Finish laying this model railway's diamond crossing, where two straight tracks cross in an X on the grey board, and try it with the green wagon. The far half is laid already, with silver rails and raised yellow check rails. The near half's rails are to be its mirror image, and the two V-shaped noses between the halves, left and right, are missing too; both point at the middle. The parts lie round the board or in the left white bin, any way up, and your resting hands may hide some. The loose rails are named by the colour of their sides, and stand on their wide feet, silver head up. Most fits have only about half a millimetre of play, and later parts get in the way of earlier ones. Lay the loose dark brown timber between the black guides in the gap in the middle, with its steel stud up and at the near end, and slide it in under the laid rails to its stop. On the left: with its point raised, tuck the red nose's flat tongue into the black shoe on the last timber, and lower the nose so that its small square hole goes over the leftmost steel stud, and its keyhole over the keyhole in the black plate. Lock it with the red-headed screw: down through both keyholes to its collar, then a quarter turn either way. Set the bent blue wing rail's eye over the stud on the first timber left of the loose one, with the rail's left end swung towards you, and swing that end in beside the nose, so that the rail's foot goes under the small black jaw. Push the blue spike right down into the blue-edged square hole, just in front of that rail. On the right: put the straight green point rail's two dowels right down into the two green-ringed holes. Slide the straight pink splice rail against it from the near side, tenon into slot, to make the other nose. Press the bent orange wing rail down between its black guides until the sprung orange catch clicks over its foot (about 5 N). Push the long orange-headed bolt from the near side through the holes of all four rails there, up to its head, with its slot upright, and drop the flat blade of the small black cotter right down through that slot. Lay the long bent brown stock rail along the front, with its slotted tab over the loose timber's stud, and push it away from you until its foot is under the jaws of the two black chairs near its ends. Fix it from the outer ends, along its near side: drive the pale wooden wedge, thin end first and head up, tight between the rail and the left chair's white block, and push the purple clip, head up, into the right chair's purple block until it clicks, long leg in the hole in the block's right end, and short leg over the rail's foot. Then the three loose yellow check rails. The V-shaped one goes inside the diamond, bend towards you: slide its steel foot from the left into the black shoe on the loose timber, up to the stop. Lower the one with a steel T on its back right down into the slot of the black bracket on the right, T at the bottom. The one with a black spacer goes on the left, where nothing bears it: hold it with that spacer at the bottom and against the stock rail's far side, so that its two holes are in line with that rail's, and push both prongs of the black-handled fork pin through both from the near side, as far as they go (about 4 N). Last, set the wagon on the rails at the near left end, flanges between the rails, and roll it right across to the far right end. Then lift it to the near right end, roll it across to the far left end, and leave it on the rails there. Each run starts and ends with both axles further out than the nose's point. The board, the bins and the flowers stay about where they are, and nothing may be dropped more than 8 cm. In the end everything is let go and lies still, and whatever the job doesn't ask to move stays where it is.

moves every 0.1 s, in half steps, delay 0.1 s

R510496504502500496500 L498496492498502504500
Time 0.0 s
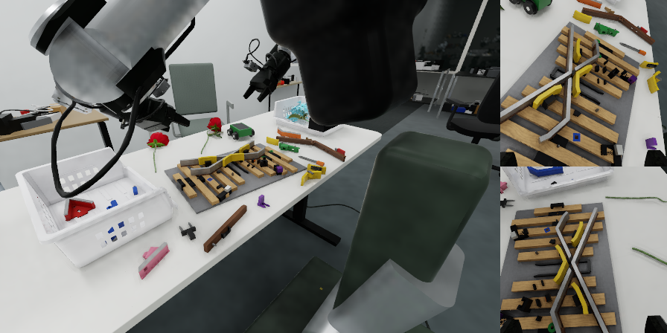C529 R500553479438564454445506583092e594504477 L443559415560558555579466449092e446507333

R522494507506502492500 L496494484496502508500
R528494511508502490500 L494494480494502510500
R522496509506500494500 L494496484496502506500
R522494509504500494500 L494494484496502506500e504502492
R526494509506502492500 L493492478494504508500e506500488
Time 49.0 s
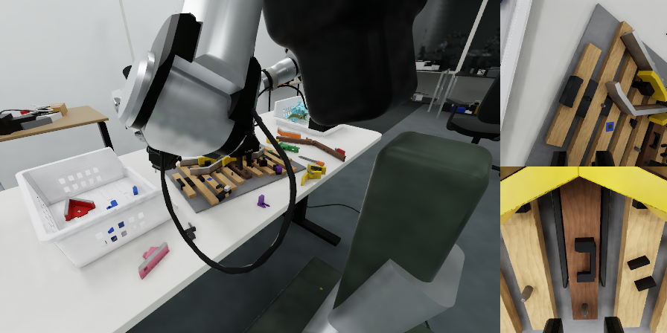C529 R493602427506599491582500558032e543513459 L442581399496586551544456578021e479519312

L472506497498496506500
L472506497498496508500
L470506497498496508500
L472508497498494508500
L472508497498494508500
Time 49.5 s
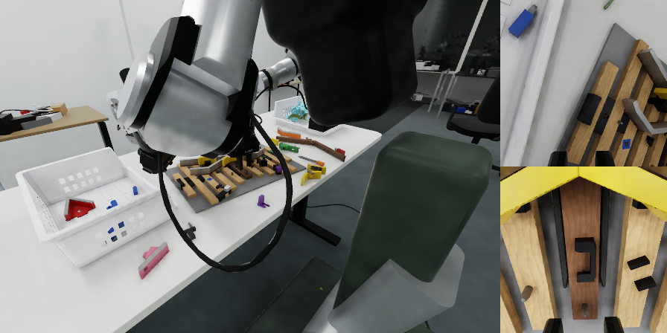C529 R493602427506599491582500558032e543513459 L435583397488587548544461581021e478519313

L480506498
L478504499500496504500
L474506497498496508500
L472508495498496508500
L474506497498496506500
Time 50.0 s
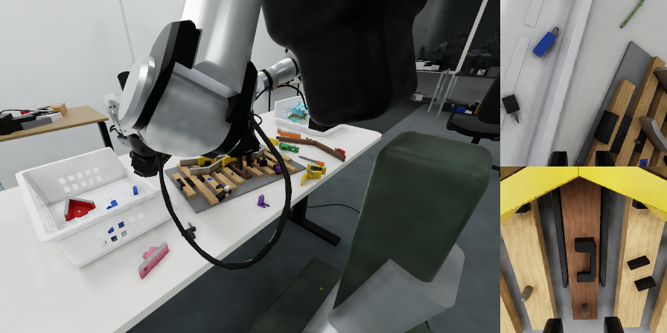C529 R493602427506599491582500558032e543513459 L429585396481587546543465583021e478520315

L472506497498496508500
L472506499498496508500
L472508497498496506500
L478506499500496504500
L478506497498496506500
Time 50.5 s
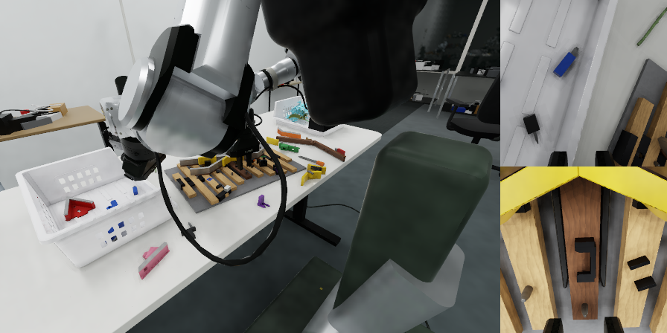C529 R493602427506599491582500558032e543513459 L422587394475586543542469586021e477520316

L474506497498496508500
L472506499498496506500
L474506497498494506500
L472506497498494508500e506510516
L474508497498496508500
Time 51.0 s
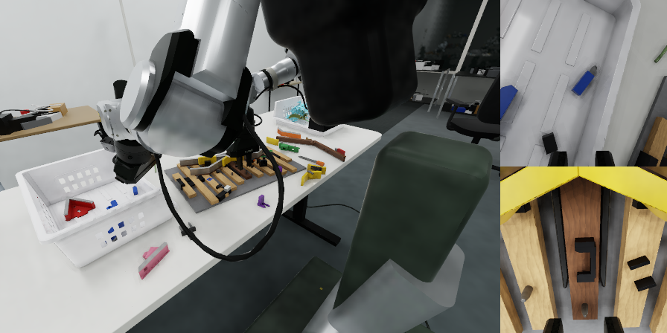C529 R493602427506599491582500558032e543513459 L415589392467586540540474588021e476521318

L474508499498496506500
L480506498498496504500
L478504501500496506500
L474506499500496508500
L472508497498496508500
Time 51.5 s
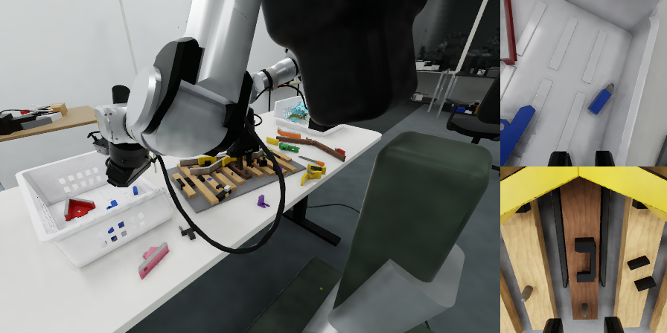C529 R493602427506599491582500558032e543513459 L409591391461584537539478590021e476523321

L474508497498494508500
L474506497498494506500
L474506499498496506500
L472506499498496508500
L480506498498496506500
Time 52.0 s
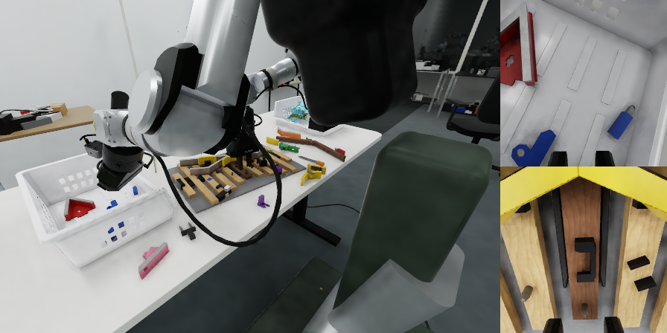C529 R493602427506599491582500558032e543513459 L402594389454582533536484592021e475523324

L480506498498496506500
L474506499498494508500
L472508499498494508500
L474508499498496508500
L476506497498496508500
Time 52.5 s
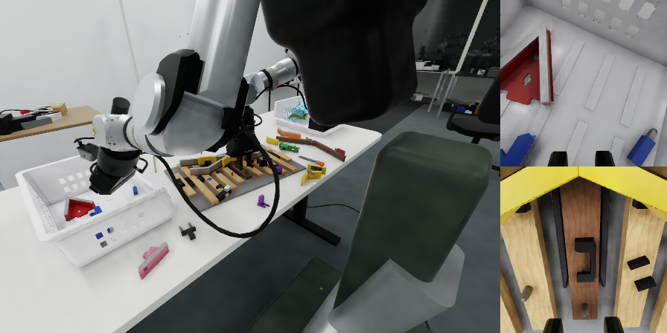C529 R493602427506599491582500558032e543513459 L395596387447580529533489594021e474525328

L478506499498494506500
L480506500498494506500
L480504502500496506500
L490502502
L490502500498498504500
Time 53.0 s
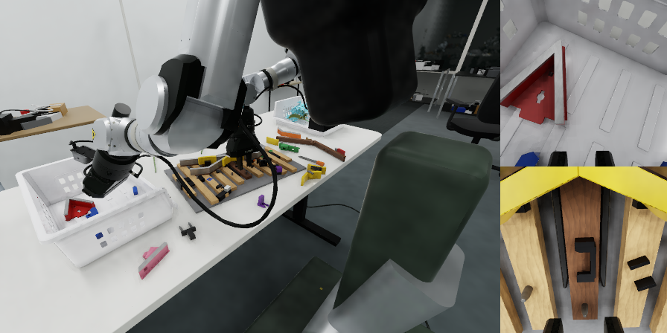C529 R493602427506599491582500558032e543513459 L390597386441577525530492595021e474525332

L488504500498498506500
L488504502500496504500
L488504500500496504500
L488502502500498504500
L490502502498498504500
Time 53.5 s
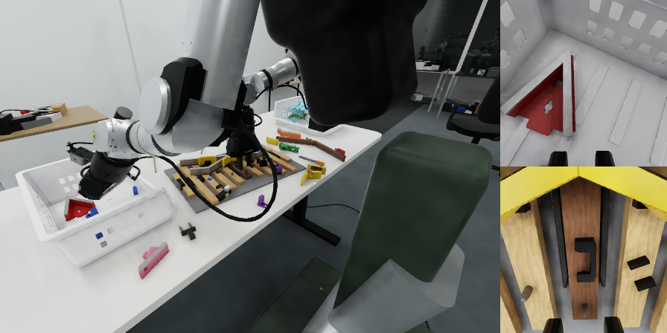C529 R493602427506599491582500558032e543513459 L387598385437575522528495596021e474526334

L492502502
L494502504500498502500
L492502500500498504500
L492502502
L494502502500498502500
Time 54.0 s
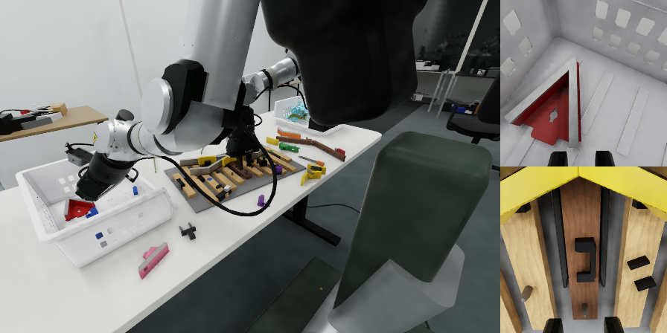C529 R493602427506599491582500558032e543513459 L384599385435573520527498596021e473526337

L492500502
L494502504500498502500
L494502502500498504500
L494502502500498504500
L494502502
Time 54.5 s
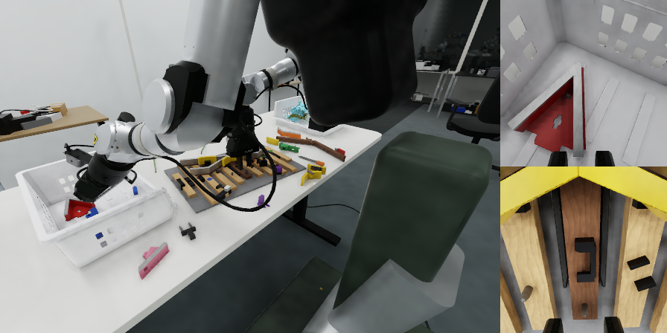C529 R493602427506599491582500558032e543513459 L382599384432571519526499597021e473527339

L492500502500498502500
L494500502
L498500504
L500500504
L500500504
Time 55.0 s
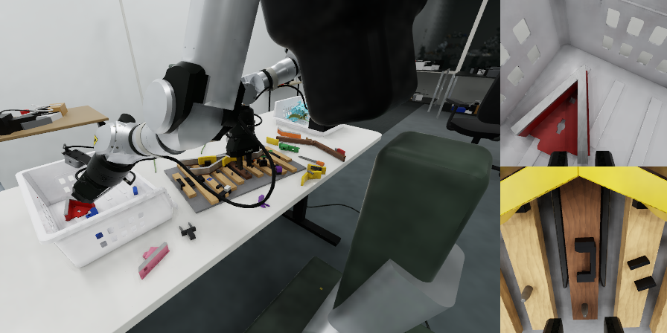C529 R493602427506599491582500558032e543513459 L381600384431571517525500597021e473527340

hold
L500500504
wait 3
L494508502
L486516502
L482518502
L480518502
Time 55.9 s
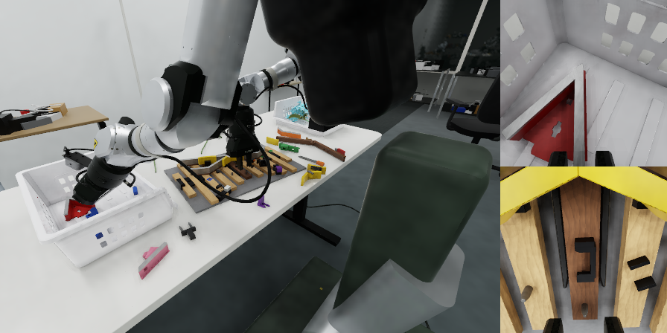C529 R493602427506599491582500558032e543513459 L380602385432571518525499597021e471526342

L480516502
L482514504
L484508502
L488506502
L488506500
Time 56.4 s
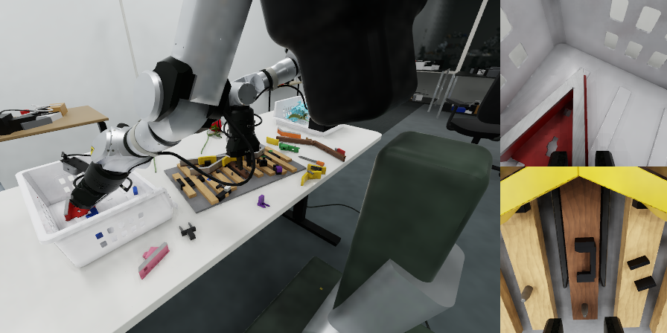C529 R493602427506599491582500558032e543513459 L376606386432571518525499597021e466524348

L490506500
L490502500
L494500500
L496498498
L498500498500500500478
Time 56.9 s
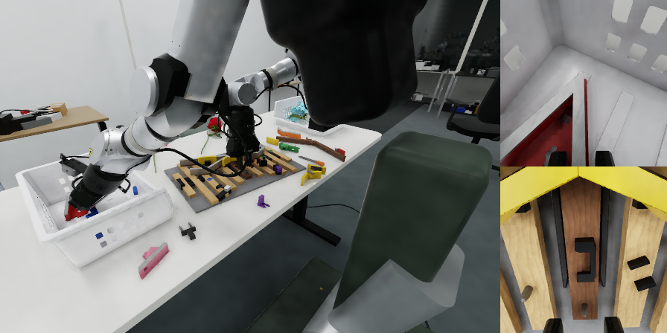C529 R493602427506599491582500558032e543513459 L375607386432571518525500597021e463523351

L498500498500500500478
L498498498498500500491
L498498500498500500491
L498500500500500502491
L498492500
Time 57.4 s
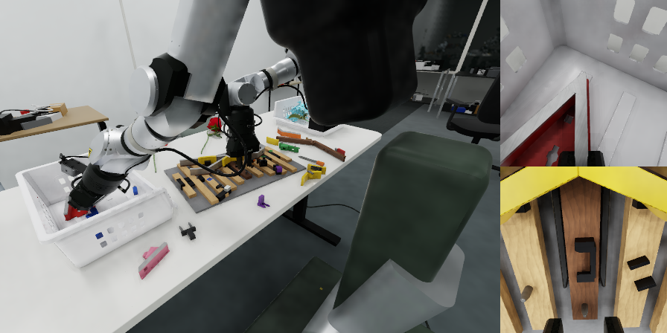C529 R493602427506599491582500558032e543513459 L374607386431571517525500597009e464523351

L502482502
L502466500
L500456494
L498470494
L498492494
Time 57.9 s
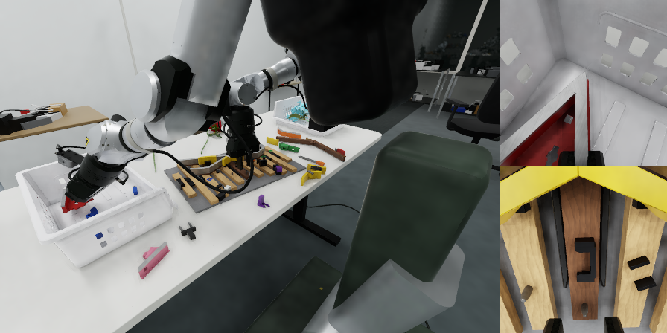C529 R493602427506599491582500558032e543513459 L374600386431570518524499597009e466524345

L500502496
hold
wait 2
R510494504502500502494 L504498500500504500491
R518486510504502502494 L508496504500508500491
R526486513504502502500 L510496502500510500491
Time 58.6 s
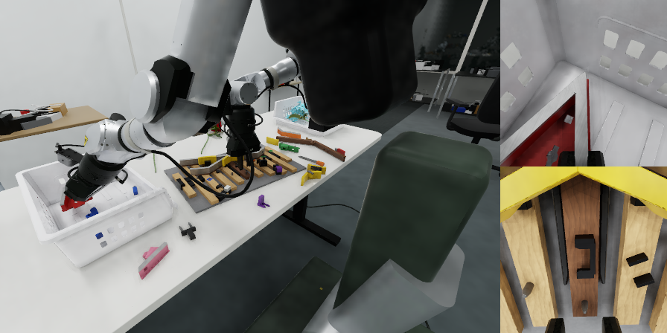C529 R494601427505600492582500558028e544513460 L375600386432570519526499596009e466524343

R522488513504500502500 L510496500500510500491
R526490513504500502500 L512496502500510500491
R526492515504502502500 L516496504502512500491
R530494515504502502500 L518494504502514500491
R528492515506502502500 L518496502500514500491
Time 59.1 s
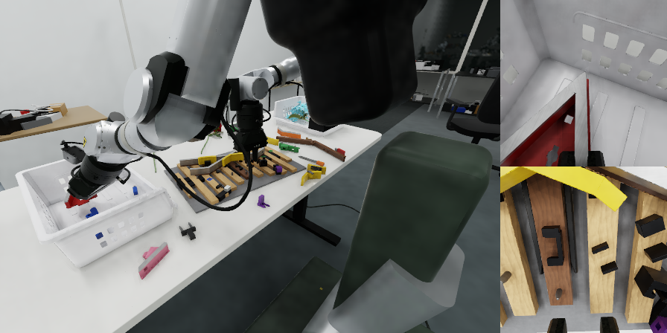C529 R500598430503600496582500557026e550513465 L378598388434570527536498593009e467524338

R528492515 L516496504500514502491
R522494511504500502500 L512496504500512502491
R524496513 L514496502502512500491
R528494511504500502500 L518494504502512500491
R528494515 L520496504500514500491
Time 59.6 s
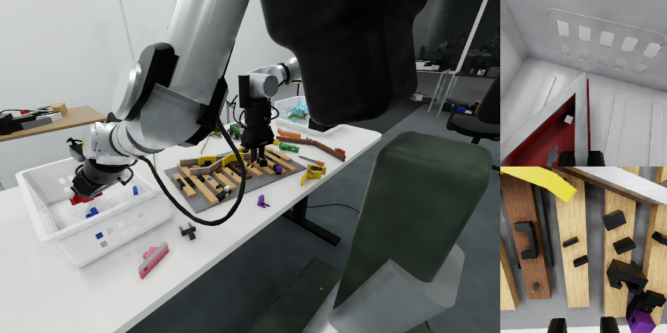C529 R505596433501600499583500556026e556512469 L383597389438570535547497588009e466522331

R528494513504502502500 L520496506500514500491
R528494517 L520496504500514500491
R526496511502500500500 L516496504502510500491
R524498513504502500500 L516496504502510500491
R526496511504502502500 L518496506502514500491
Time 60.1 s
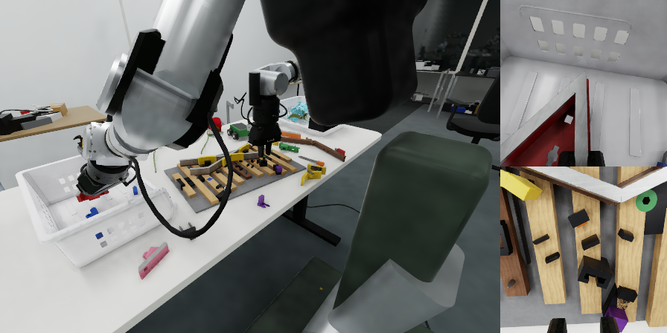C529 R511594436499600502583500555026e562511473 L387596391442569543556496583009e465519325

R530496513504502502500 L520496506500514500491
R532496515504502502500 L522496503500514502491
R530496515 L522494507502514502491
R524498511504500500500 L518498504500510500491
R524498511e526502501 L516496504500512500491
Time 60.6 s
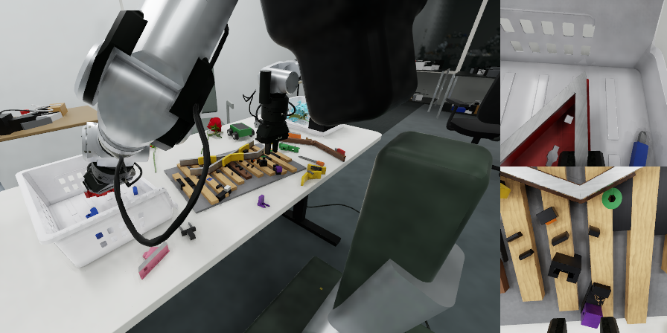C529 R518593439497600506584499555026e568510475 L393595393447569550566495575009e463516321

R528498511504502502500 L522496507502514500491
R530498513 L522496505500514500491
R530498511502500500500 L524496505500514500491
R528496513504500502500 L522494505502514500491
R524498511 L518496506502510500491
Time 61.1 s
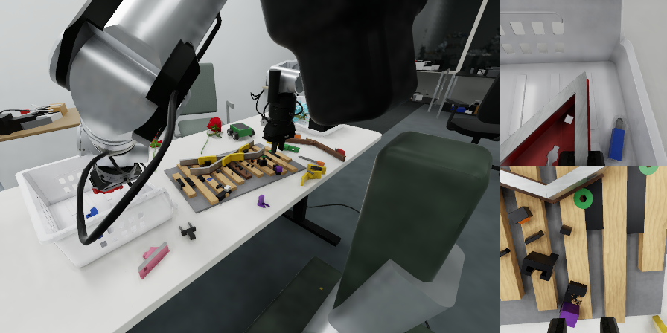C529 R524592442496600509584499554026e574509476 L398594395454568557574494567009e460512318

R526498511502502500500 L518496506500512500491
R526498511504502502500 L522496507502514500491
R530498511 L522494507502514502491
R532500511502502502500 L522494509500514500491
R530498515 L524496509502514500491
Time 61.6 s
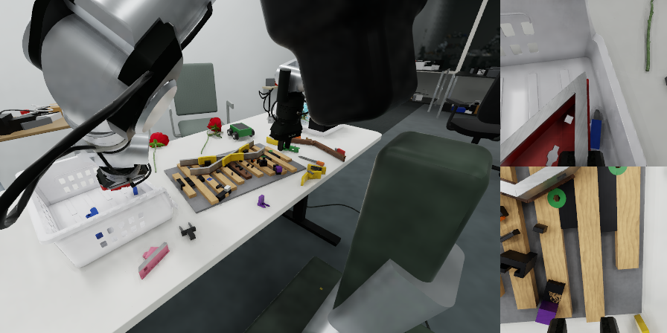C529 R530592445494599512585499553026e580507478 L404593396461567563582494558009e457509316

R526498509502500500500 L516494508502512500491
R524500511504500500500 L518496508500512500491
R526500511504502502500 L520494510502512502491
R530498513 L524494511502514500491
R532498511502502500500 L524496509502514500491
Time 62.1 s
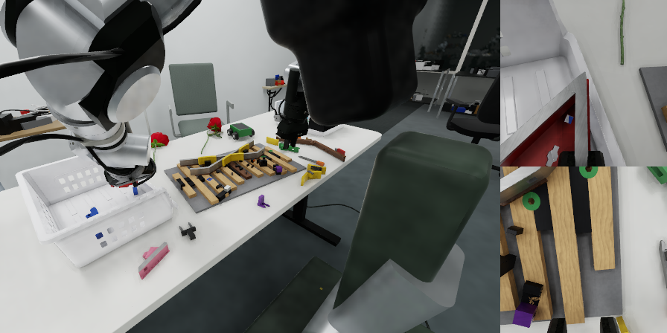C529 R536591448492599514585499553026e586505479 L410592398468567568588493548009e453505315

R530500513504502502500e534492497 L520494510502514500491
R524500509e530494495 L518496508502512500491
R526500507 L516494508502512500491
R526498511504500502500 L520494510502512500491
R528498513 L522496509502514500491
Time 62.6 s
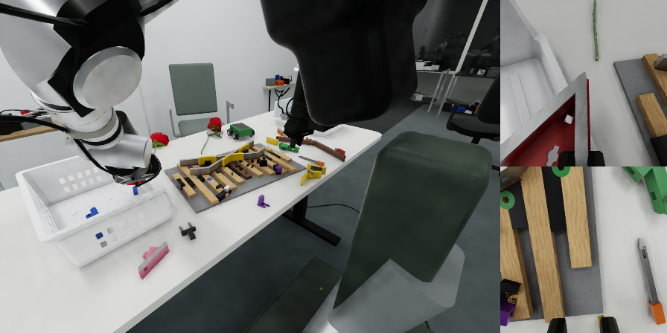C529 R542591450491598517585499552026e593502479 L415591400477566572593492537009e449501316

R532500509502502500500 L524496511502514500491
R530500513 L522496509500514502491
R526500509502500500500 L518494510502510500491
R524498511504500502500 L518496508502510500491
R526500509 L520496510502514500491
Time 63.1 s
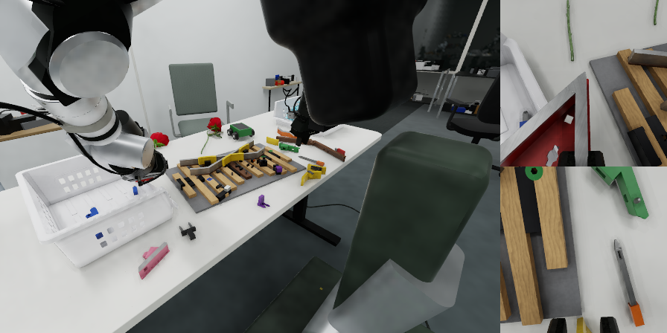C529 R548591453490597520586499552026e598499480 L421590402485565575596492526009e446498318

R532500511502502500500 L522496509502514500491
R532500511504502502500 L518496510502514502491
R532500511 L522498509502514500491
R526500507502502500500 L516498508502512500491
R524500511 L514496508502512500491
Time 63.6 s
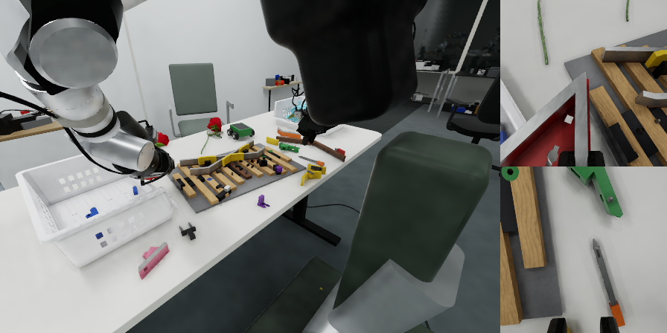C529 R555591456488597522586499551026e604495480 L427590404494564577599491514009e443496320

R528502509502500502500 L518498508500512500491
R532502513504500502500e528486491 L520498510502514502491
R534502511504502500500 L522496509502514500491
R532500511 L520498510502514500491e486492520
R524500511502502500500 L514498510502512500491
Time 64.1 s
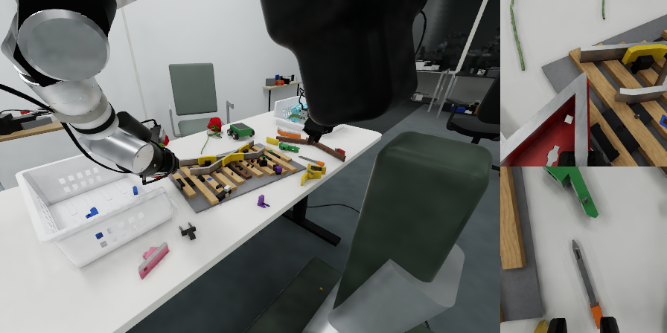C529 R561591459487596525586499550026e609491478 L432590405504563578600491502009e441495323

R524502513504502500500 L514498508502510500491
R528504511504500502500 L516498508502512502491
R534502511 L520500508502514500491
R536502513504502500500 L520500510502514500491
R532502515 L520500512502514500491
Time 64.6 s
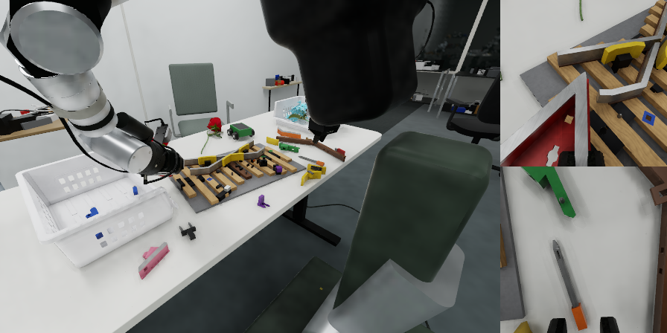C529 R567592462485595528587499550026e613488478 L436590407512562578599492491009e438494327

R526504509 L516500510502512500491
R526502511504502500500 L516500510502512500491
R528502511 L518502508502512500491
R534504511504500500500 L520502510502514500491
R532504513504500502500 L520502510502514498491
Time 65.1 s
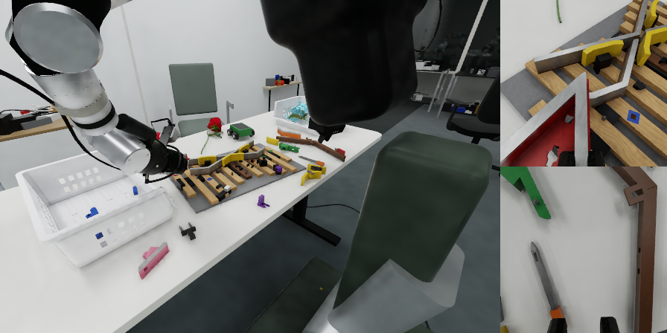C529 R573592464484594531587499549026e616485477 L441590408521561576598492479009e437494331

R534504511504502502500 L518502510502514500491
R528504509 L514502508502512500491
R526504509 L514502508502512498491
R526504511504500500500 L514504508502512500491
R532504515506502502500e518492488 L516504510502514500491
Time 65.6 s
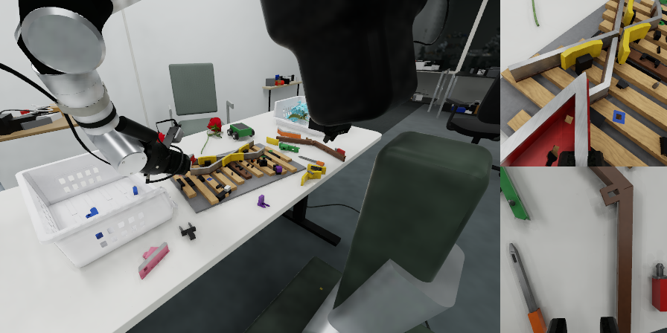C529 R579593467483593533588499548026e618483476 L444591409530560574595492468009e437495335

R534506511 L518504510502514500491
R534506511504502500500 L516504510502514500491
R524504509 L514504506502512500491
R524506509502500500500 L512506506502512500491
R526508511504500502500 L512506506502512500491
